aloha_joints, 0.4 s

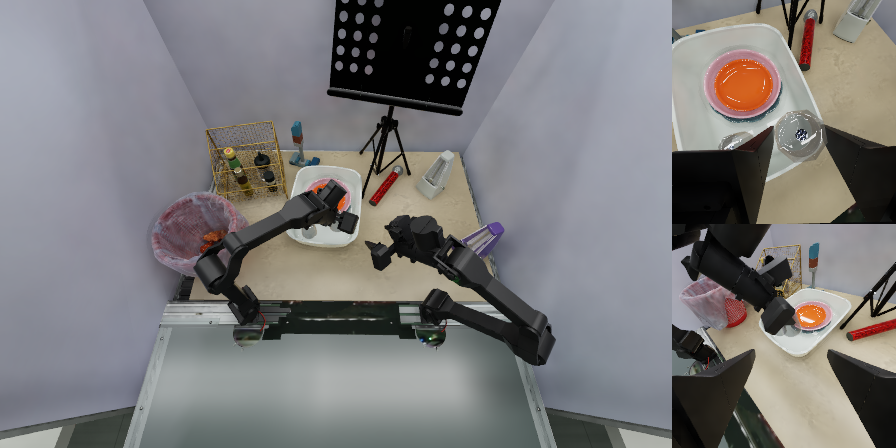R joints 48 42 51 -41 0 12, 173 -109 261, 56 63 -54, 66 -73 -17, 82. L joints -48 92 77 -43 -7 -23, 286 15 174, 44 -31 -84, -43 -90 11, 48. Camera -166 13 950, 48 0 -88, 0 -100 0
[-0.843, 1.605, 1.345, -0.756, -0.126, -0.395, 0.56, 0.846, 0.735, 0.883, -0.713, -0.002, 0.204, 0.95]

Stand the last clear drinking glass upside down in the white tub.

[-0.838, 1.754, 1.256, -0.609, -0.166, -0.309, 0.06, 0.801, 0.803, 0.984, -0.837, 0.005, -0.014, 0.96]
